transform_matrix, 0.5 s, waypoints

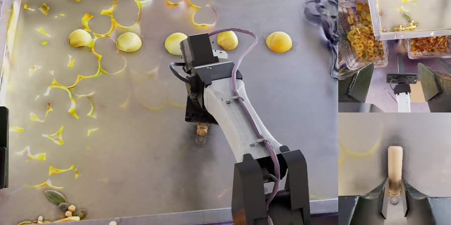R 557 -95 21, 45 -9 -89, -15 -99 3, 23. L 276 258 300, 44 2 -90, 2 -100 -1, 87. Camera -1 1 852, 57 -2 -82, -1 -100 2
right matrix: 0.882 -0.150 0.447 0.557 -0.122 -0.988 -0.090 -0.095 0.456 0.025 -0.890 0.021; gripper: 0.023
left matrix: 0.897 0.019 0.442 0.276 0.014 -1.000 0.016 0.258 0.443 -0.008 -0.897 0.300; gripper: 0.087

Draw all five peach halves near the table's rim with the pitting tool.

right matrix: 0.837 0.155 0.525 0.542 0.141 -0.988 0.067 -0.098 0.529 0.018 -0.848 0.077; gripper: 0.000
